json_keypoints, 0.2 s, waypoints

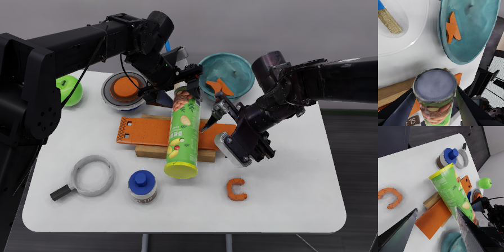R 304 -82 107, -7 66 -75, 53 66 54, 74. L 431 -13 77, -7 -52 -85, -5 -85 53, 67. Camera -33 -27 708, 53 1 -85, 0 -100 -1
{"right": {"points": [312.6, -161.9, 196.3, 279.6, -113.5, 81.5, 329.3, -51.5, 131.8]}, "left": {"points": [439.0, 49.5, 179.4, 428.7, -50.1, 100.3, 433.0, 23.6, 54.6]}}

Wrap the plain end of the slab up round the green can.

{"right": {"points": [320.6, -175.6, 186.9, 296.7, -104.0, 90.0, 331.6, -75.8, 116.2]}, "left": {"points": [439.1, 49.6, 179.4, 429.1, -42.7, 95.8, 432.5, 16.3, 59.2]}}
